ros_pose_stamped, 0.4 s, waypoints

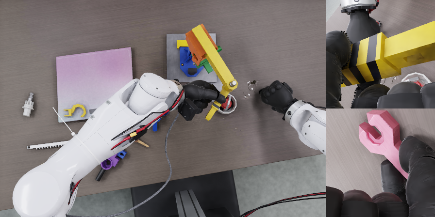R 429 -344 6, 0 -1 -100, -92 -39 1, 11, tips 17 -131 191, 16 -156 187, -3 -123 118, 10 -123 107, 23 -120 99. L 420 -124 228, -22 -98 3, -1 -3 -100, 23, tips -19 123 196, -19 156 194, -27 122 116, -12 121 111, 6 120 104. Camera 347 50 1167, 8 -1 -100, -16 -99 0
right_pose: {position: {x: 0.4289, y: -0.3440, z: 0.0058}, orientation: {x: 0.834, y: -0.551, z: 0.002, w: 0.006}}
right_gripper: {position: 0.0106}
right_thumb: {thumb_x: 0.0168, thumb_y: -0.1310, thumb_z: 0.1906}
right_index: {index_x: 0.0164, index_y: -0.1557, index_z: 0.1867}
right_middle: {middle_x: -0.0025, middle_y: -0.1226, middle_z: 0.1182}
right_ring: {ring_x: 0.0101, ring_y: -0.1230, ring_z: 0.1073}
right_little: {little_x: 0.0235, little_y: -0.1204, little_z: 0.0990}
left_pose: {position: {x: 0.4199, y: -0.1244, z: 0.2278}, orientation: {x: -0.077, y: -0.693, z: 0.713, w: 0.079}}
left_gripper: {position: 0.0227}
left_thumb: {thumb_x: -0.0194, thumb_y: 0.1233, thumb_z: 0.1959}
left_index: {index_x: -0.0194, index_y: 0.1558, index_z: 0.1937}
left_middle: {middle_x: -0.0274, middle_y: 0.1223, middle_z: 0.1165}
left_ring: {ring_x: -0.0118, ring_y: 0.1206, ring_z: 0.1114}
left_little: {little_x: 0.0061, little_y: 0.1195, little_z: 0.1036}

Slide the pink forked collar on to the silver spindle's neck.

right_pose: {position: {x: 0.4285, y: -0.3435, z: 0.0173}, orientation: {x: 0.834, y: -0.551, z: 0.002, w: 0.006}}
right_gripper: {position: 0.0000}
right_little: {little_x: 0.0235, little_y: -0.1203, little_z: 0.0991}
left_pose: {position: {x: 0.4199, y: -0.1246, z: 0.2277}, orientation: {x: -0.077, y: -0.693, z: 0.712, w: 0.079}}
left_gripper: {position: 0.0000}
left_thumb: {thumb_x: -0.0203, thumb_y: 0.1234, thumb_z: 0.1959}
left_index: {index_x: -0.0196, index_y: 0.1561, index_z: 0.1938}
left_middle: {middle_x: -0.0275, middle_y: 0.1223, middle_z: 0.1164}
